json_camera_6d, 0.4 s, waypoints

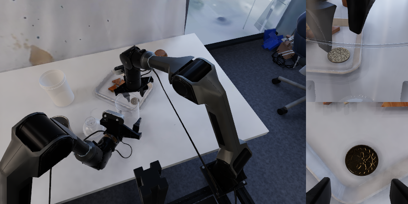R -78 -26 839, -2 56 83, 89 -36 27, 55. L -95 62 779, 36 -50 79, 92 32 -22, 82. Camera 718, 0 -59 -81
{"right": {"position": [-0.078, -0.026, 0.839], "rotation": [-0.446, -0.748, 0.492, 0.895, -0.358, 0.266], "gripper": 0.055}, "left": {"position": [-0.095, 0.062, 0.779], "rotation": [0.137, -0.805, -0.578, 0.922, 0.316, -0.222], "gripper": 0.082}}

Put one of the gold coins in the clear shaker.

{"right": {"position": [-0.083, -0.021, 0.864], "rotation": [-0.405, -0.749, 0.524, 0.914, -0.327, 0.239], "gripper": 0.055}, "left": {"position": [-0.095, 0.062, 0.779], "rotation": [0.137, -0.805, -0.577, 0.922, 0.316, -0.222], "gripper": 0.072}}
